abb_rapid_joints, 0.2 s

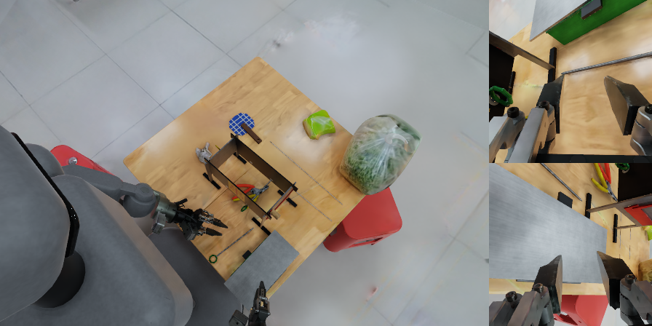R joints 22 29 -154 120 -4 -25 61, 199 -215 123, 59 51 -62, 60 23 76, 35. L joints 81 -44 16 -108 39 -6 2, 234 5 67, 46 -73 -50, -76 -3 -65, 37. Camera 171 -177 1111, 26 28 -93, 73 -68 0
T_ROB_R: MoveAbsJ [21.9,29.3,-153.8,120.1,-4.0,-24.5,60.5], vmax, fine, tool0;
T_ROB_R: g_MoveTo 34.8;
T_ROB_L: MoveAbsJ [80.7,-43.7,16.0,-107.8,39.0,-5.8,2.4], vmax, fine, tool0;
T_ROB_L: g_MoveTo 37.3;

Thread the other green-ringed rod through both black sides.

T_ROB_R: MoveAbsJ [11.3,26.7,-147.6,113.8,-8.8,-25.3,66.2], vmax, fine, tool0;
T_ROB_R: g_MoveTo 35.8;
T_ROB_L: MoveAbsJ [85.1,-46.8,14.1,-108.1,34.4,-3.7,2.5], vmax, fine, tool0;
T_ROB_L: g_MoveTo 38.3;
